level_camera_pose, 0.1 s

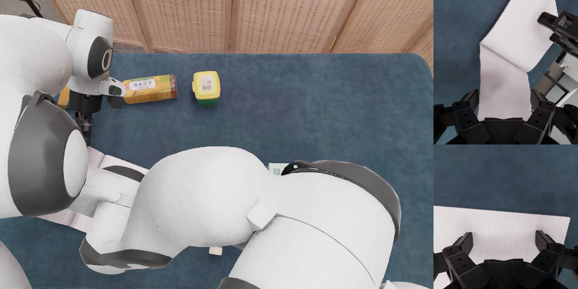R -252 836 132, 0 100 0, -22 0 -98, 85. L -352 756 281, -26 66 -70, 42 -58 -70, 72. Camera 845, 0 93 36, 100 0 0
R437709283500600500478500402085 L412689320474566430542442430072

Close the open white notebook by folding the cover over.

L415686321474568432555452432061
